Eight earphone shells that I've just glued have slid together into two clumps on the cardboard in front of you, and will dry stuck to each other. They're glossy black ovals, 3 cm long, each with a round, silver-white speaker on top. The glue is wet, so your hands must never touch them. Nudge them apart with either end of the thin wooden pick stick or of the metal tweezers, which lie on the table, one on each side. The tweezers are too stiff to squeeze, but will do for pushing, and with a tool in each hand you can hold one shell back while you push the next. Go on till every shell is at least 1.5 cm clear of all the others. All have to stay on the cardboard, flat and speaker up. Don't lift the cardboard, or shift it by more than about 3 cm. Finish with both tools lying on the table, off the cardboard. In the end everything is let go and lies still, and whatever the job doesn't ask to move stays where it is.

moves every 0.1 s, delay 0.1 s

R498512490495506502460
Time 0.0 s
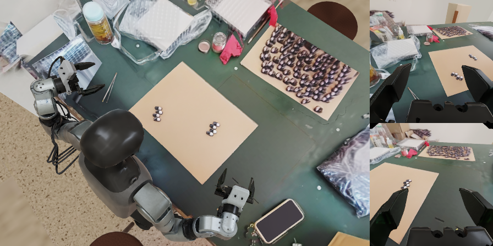C573 R540744281531528591594507466082e489752239 L429725360587525543546494411082e388744321

R495524480490512504460
R496519484491510503461
R496517483493508502480e482497487
R495521479492509503492e478496486
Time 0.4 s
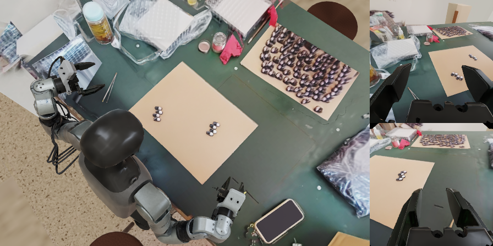C573 R538750276539537584589507456034e482752237 L429725360587525543546494411082e388744321

R492526475492510504500
R493525476492510503500
R495524476491509502500
R496522478491508501500
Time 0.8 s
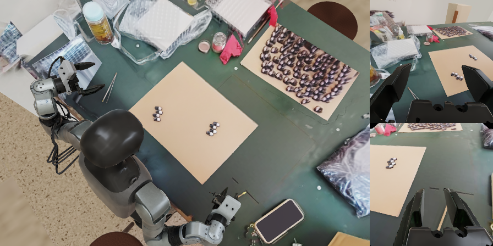C573 R535759268546547575583508445030e474751234 L429725360587525543546494411082e388744321

R497519482493507501500
R498511488496504501500
R499510492496504501500
R500511493495505501500
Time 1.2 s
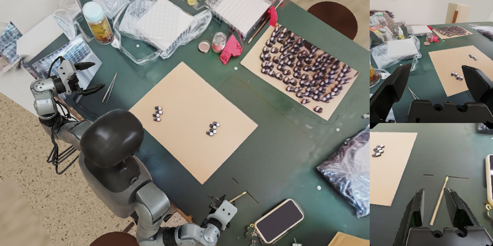C573 R534765263550553568579505438030e469751233 L429725360587525543546494411082e388744321

R499513493495506502500
R499510495495504501500
R499509495496504501500
R499508495496504501500
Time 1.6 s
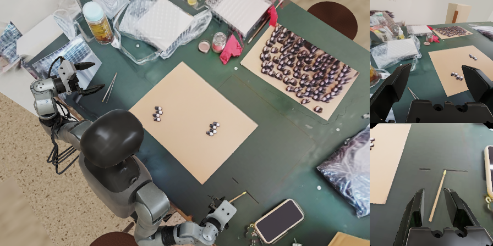C573 R534769261553557563575503434030e468751234 L429725360587525543546494411082e388744321

R498508495497504502500
R498508495496504502500
R499507496497503501500
R499504497
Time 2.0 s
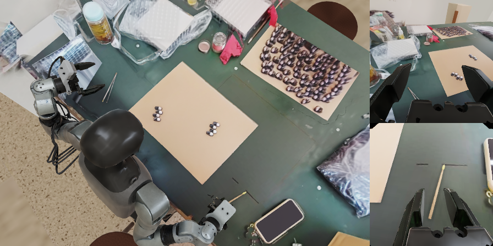C573 R533771260554560559573503431030e467751235 L429725360587525543546494411082e388744321

R499502497
R499501497
R500500498
R500500498
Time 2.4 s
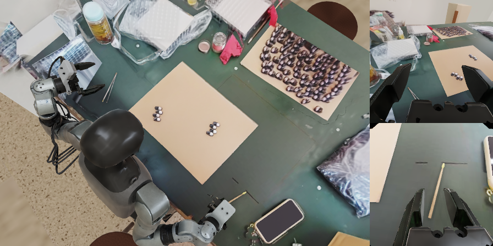C573 R533772260555561558572502430030e466751235 L429725360587525543546494411082e388744321

R500500498
hold
R501503499
R502505499500501500500
R502506500
R502506502
R502507503
R502506503
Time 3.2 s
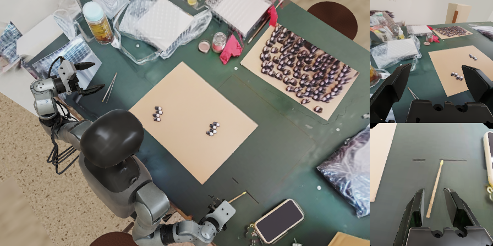C573 R534774259555561557571502429030e466752235 L429725360587525543546494411082e388744321

R502506503
R503506503
R502505503
R501505503
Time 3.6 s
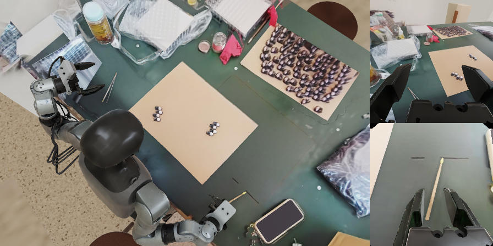C573 R534777260555561557571502429030e466752236 L429725360587525543546494411082e388744321

R501505502
R501505502
R501505502
R500504503
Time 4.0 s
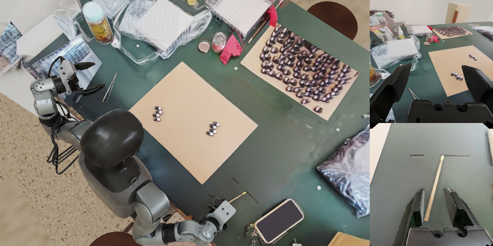C573 R535778259555561556571502429030e466752236 L429725360587525543546494411082e388744321

R500504503
R500506503
R499507502
R499509502
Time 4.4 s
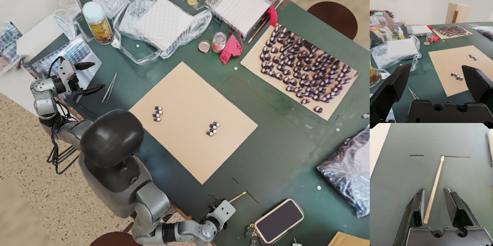C573 R535779260556560557572500430030e465752237 L429725360587525543546494411082e388744321

R500500500500500500500
R500500500
R499499500
hold
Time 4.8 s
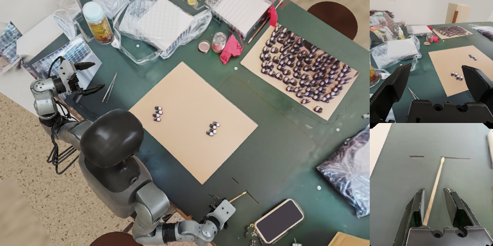C573 R536779260556560557572499430030e466752237 L429725360587525543546494411082e388744321

hold
hold
hold
R500500501500499499470
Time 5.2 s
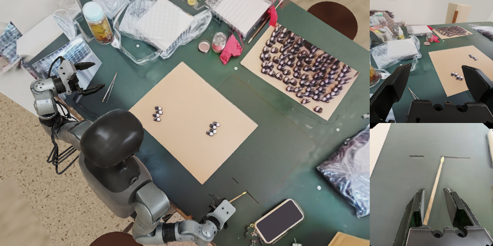C573 R535779260556560557571499430030e466752237 L429725360587525543546494411082e388744321

R500500501500499499470
R500500500500499499483
hold
hold
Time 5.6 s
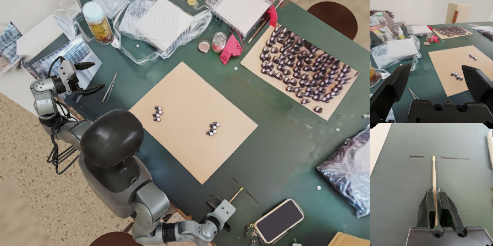C573 R536779260557559557572498430004e465752237 L429725360587525543546494411082e388744321

hold
R500495501499498500497
R500489501498496499497
R502482504495490495497
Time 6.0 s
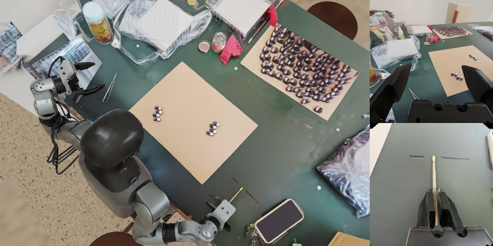C573 R535778260556560557573498432004e466752236 L429725360587525543546494411082e388744321

R504479507494485491497
R505480512492482489497
R504483516492481488497
R503486519491480488497
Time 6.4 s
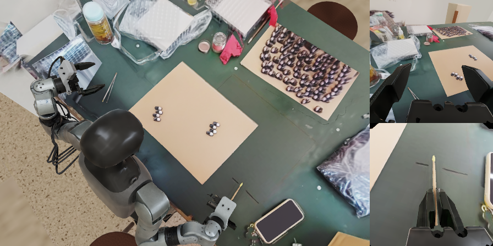C573 R537772262551560562583487445004e469750232 L429725360587525543546494411082e388744321

R503488519491480488497
R503490520491481489497
R504491522492481489497
R505491523492481489497
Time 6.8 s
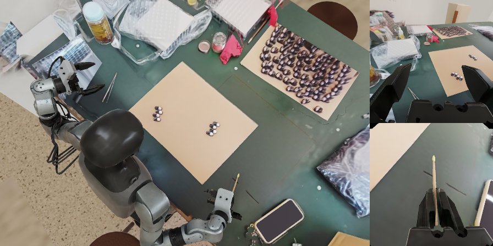C573 R537769267544561566590473466004e473749230 L429725360587525543546494411082e388744321

R504492523492480489497
R504492524492481489497
R504492525492481488497
R504492526491481488497
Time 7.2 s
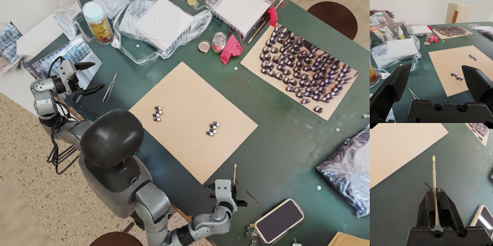C573 R539766276534563569590458494004e481747228 L429725360587525543546494411082e388744321

R504493526491480489497
R504494527491481489497
R504494527492481489497
R503495527492481489497
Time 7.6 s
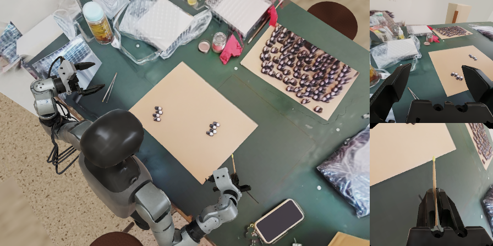C573 R540764285526567569583447520004e490745230 L429725360587525543546494411082e388744321

R503494528492481489497
R502495529492481489497
R502495529491481488497
R501496530491481489497
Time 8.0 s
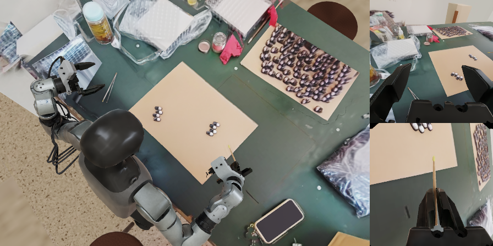C573 R541763294519571568570442540004e498743233 L429725360587525543546494411082e388744321

R502496530491481489497
R501497531492481489497
R501498529492482489497
R501498519494488492497
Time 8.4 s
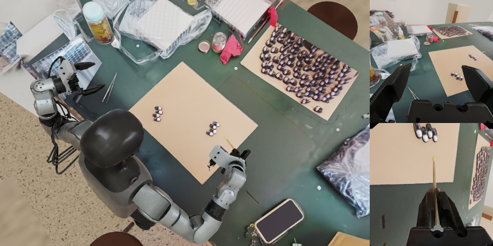C573 R541762304513576564551440561004e507739240 L429725360587525543546494411082e388744321

R502498516495490493497
R502497516496490494497
R503495519497490493497
R503496515497492494497
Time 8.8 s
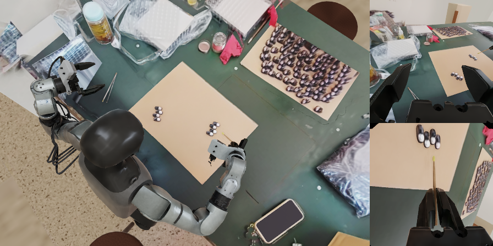C573 R541763312509580559534442574004e512737246 L429725360587525543546494411082e388744321

R503495510499495495497
R503494509500495496497
R503493510500494495497
R504492512500493494497
